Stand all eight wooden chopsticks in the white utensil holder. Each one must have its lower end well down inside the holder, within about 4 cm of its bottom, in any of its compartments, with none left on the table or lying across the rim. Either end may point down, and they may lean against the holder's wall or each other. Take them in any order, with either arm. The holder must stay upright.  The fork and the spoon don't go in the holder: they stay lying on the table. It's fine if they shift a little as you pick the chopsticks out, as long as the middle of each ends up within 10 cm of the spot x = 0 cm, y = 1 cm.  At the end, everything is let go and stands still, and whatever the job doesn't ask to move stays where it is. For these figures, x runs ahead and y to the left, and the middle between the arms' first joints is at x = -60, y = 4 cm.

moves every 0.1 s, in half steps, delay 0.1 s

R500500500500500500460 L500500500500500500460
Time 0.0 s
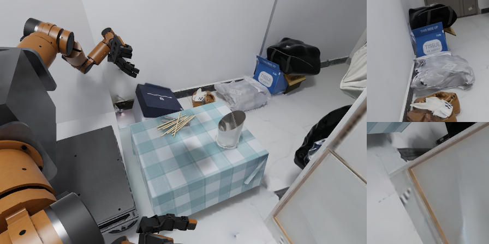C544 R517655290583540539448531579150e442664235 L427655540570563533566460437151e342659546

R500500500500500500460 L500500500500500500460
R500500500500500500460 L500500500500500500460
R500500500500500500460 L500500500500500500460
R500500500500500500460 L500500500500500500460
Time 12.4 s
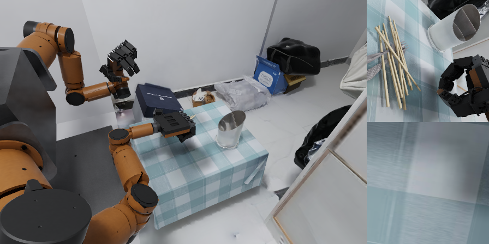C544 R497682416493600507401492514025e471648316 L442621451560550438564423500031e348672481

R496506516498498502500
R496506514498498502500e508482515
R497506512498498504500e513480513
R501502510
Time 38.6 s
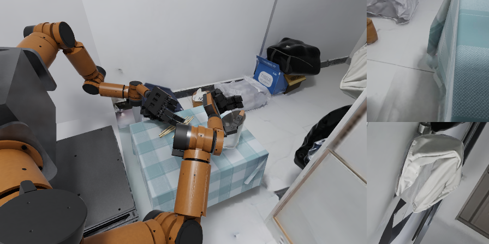C544 R565633409598483512516527405026e504642289 L488690450549586518585458469084e367668501

L499500494500498500500
L499500494
L499502494500498500500
L498502496
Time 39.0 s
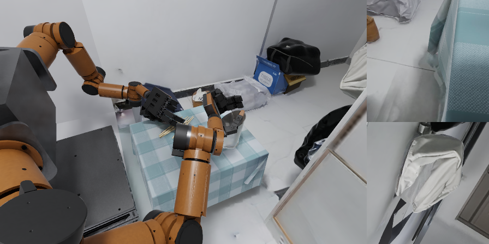C544 R565633409598483512516527405026e504642289 L488690448548585519586458470084e367669500

L498502496500498500500
L499502494
L499502494500498500500
hold
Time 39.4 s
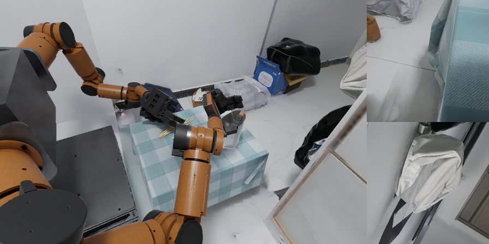C544 R565633409598483512516527405026e504642289 L488690447548585520586458471084e366669498

L498500496500498500500
L498500496
L499502494500498502500
L500502496
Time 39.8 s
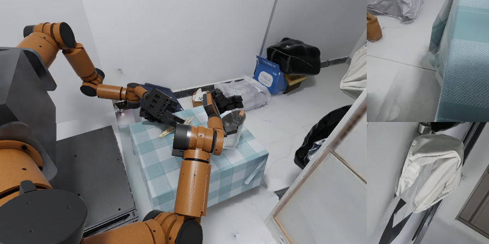C544 R565633409598483512516527405026e504642289 L488690447548585521587458472084e365669498

hold
hold
hold
hold
L498492502
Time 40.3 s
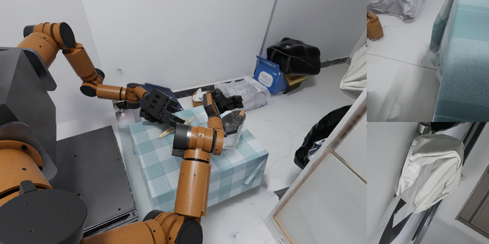C544 R565633409598483512516527405026e504642289 L488690447547586521587459473084e365669498

L497482506
L499476508
L499472506
L498472504
